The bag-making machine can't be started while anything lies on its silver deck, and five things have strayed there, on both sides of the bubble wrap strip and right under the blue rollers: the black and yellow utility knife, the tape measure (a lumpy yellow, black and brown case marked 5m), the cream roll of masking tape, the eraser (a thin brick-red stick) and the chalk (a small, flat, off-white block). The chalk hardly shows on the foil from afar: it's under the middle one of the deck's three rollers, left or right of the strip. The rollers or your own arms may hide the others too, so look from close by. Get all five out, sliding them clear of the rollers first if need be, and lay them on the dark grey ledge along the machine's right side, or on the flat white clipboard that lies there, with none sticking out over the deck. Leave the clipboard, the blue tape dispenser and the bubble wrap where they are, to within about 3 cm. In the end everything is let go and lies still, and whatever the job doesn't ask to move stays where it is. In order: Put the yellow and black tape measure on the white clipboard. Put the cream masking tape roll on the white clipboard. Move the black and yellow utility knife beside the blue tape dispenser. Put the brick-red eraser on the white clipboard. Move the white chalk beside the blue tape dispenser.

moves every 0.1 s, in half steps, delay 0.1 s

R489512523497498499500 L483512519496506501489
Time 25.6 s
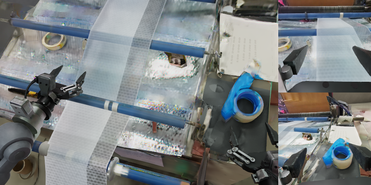C564 R548660299492526596600501508089e530673146 L420667354531531590594500467088e330668230

R476522547496496499500 L469524537492512503489
R467526556494494500500e572490534 L446526551491512505481e439418526
R466526559494496500500e581480535 L448526551491512505486e439408532
R465530557493494498500 L446528551492512507481
R463528556493492498500 L452534549489512506487
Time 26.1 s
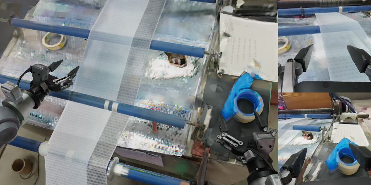C564 R541666312490531595600501510089e542672154 L412673363543539582589500454065e321655235

R468526558494494500500e565488555 L448532551491512505481
R469526560496496499500e569480556 L450530550491512505486e482450534
R467532556492494496500 L446532551490512508481e486452539
R465530557493494498500 L448530551492512507487
R468524558496494499500e549488570 L448530551492510507492
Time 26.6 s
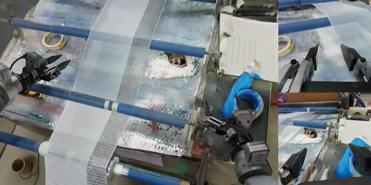C564 R533674328487536592599501514089e555671171 L400681376552548571581500441037e319646244

R468524558496494499500e552478568 L450532550492512507500
R472528557492494496500 L453528551491512505500e511488549
R470528558493496498500 L449530552491510505500e515486552
R470524560496496499500e523494575 L451528554492512507500
R469526560496496499500e526486573 L453530553492512507500
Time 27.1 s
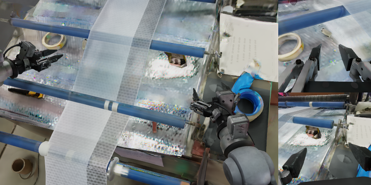C564 R526680340483540590598502517089e561671187 L391687386557556560573500431036e322644254

R474528558494496496500 L453526553494512506500
R470528558495496498500 L451526554492512507500
R470524553e506496564 L457524552493510505500
R476520545497498499500e513484555 L466518546495508504500
R483520536497496497500 L471518536496508506500
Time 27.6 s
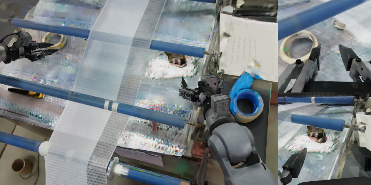C564 R519687354482544588598500520089e564669203 L382694398561562549563500422036e331643270

R491510522 L481508524
R491510516e515480524 L487506517
R491510516e521472524 L494508513498502501500
R495512517 L500508511498504501500
R495510515 L496504512498504501500
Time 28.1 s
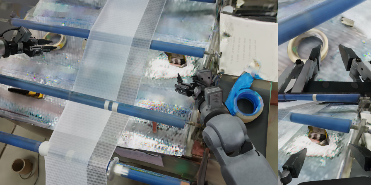C564 R517689358481545587598500521089e566666209 L380695402561564547561500421036e337642277

R494506513e512482521 L493506511
R492506513e516476522 L495506510501502502500
R496508512 L496506508
R495508510497500499500 L499504509498502501500
R498504507 L499502504
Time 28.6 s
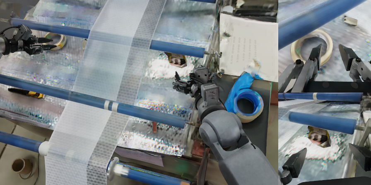C564 R515691361481545587598500521089e568663212 L379696404562564545559500419036e340640280

R499500504e509488507
Re510486505
hold
hold
hold
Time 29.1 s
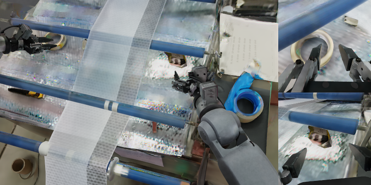C564 R515691362482546587598500521089e567663215 L379696404562565545559500419036e341640282

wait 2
R484510514
R467520527500498500500
R457526535
R465526538e485502546
R479516525e498488535
R487514524 L506512506
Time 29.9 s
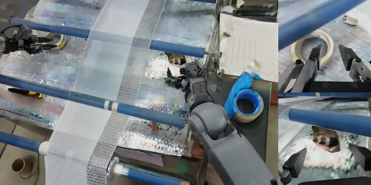C564 R508696369481546587598501521089e564665222 L379696404562565545559500419036e342640282

R491514529 L512520510
R489514527 L519524510
R491512522 L516518509
R494506513e502488518 L506510506
R495504510e506484517 L506510506
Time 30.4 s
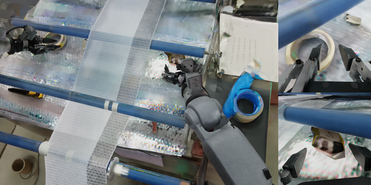C564 R506699374481546587598501521089e562665227 L382701406562565545559500419036e344641284

R498504513 L509512507
R498508513 L513514506
R494508513 L511512507
R494506513 L509512507
R495504510 L509510507
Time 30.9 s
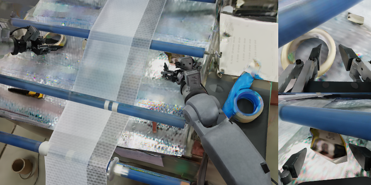C564 R505701377481546587598500521089e562663230 L383703408562565545559500419036e347642285

R496502506500500500460e503490509 L506506504500500500464
R496500501500500500460e506488506 L503502503500500500464
R500500500500500500460 L503500501500500500475
R500500500500500500460 L506502498500500500482
R500500500500500500460 L506502500500500500482
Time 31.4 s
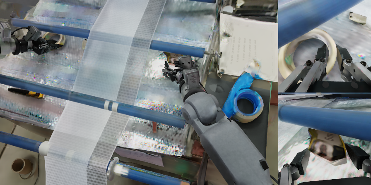C564 R505701378481546587598501521074e562662232 L384704408562565545559500419019e348642286

R500500500500500500460 L504502501500500500482
hold
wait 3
R498496484497498499490 L499490485498498501490
R494492466495496498490 L495478470496494501490
R493486451492492496490 L497472450494490502490
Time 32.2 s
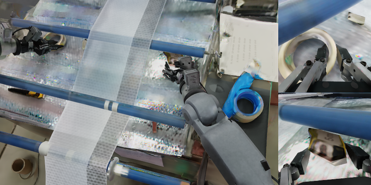C564 R505701375481548586598500522074e564660230 L383703405560566545561498421019e343642282

R492480443492490496490 L505468439494486502490
R503464444495490498490 L522470431494490500490
R506450447497490499490e547446466 L530468430496494499490
R506462470e536452483 L521476458
R517454483504498501490 L525474468502500499490
